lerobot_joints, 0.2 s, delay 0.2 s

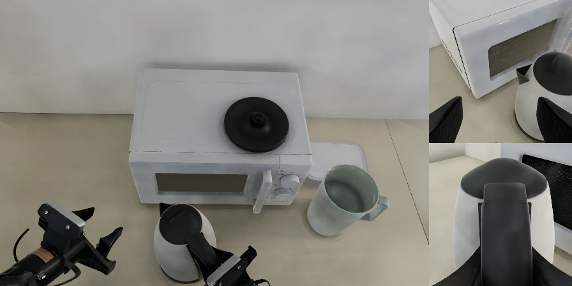R joints 66 79 -21 40 -41 -24, 217 -19 184, 71 61 -34, 66 -76 1, 30. L joints -9 49 -41 -35 38 44, 250 181 297, 70 -46 -55, -56 -83 -2, 65. Camera -2 -1 981, 54 -5 -84, -2 -100 4
{"right_j1.pos": 65.8, "right_j2.pos": 79.3, "right_j3.pos": -20.5, "right_j4.pos": 40.4, "right_j5.pos": -41.0, "right_j6.pos": -24.3, "right_grip.pos": 30, "left_j1.pos": -9.2, "left_j2.pos": 48.8, "left_j3.pos": -41.3, "left_j4.pos": -35.4, "left_j5.pos": 38.4, "left_j6.pos": 44.4, "left_grip.pos": 65}

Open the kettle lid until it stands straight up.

{"right_j1.pos": 65.6, "right_j2.pos": 78.5, "right_j3.pos": -21.2, "right_j4.pos": 41.0, "right_j5.pos": -43.6, "right_j6.pos": -24.5, "right_grip.pos": 0, "left_j1.pos": -9.2, "left_j2.pos": 48.8, "left_j3.pos": -41.4, "left_j4.pos": -35.3, "left_j5.pos": 38.9, "left_j6.pos": 44.3, "left_grip.pos": 65}
